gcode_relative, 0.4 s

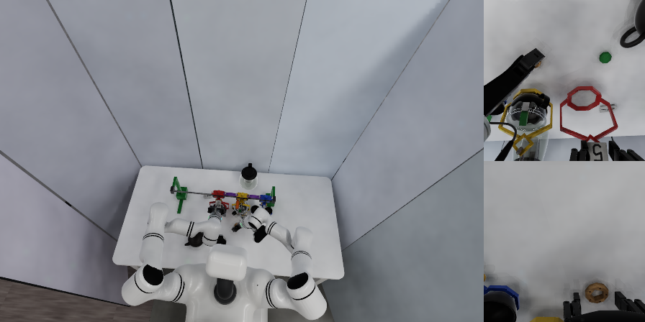R 374 -23 26, 23 26 -94, -75 66 0, 49. L 413 82 163, 66 3 -75, 1 100 5, 27. Camera -103 -35 1409, 54 1 -84, 6 -100 3

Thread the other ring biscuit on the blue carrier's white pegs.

T1 G91 G1 X2.1 Y1.6 Z-7.2 A0.0 B0.0 C0.0 S45.6
T2 G91 G1 X4.4 Y-0.2 Z-1.5 A0.0 B0.0 C0.0 S0.0
